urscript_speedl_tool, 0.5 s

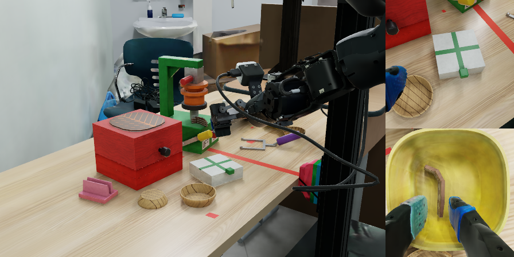R 260 434 1285, -33 85 42, 80 1 60, 17. L 89 298 845, -33 50 81, 93 0 38, 95. Camera 470, 0 34 94, 100 1 0

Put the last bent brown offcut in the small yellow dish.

speedl(in_tool([0.017, 0.004, -0.054, 0.00, -0.02, 0.02]), a=5) # right
rq_move(207) # right
speedl(in_tool([-0.002, -0.002, 0.000, 0.01, -0.01, 0.00]), a=5) # left
rq_move(0) # left
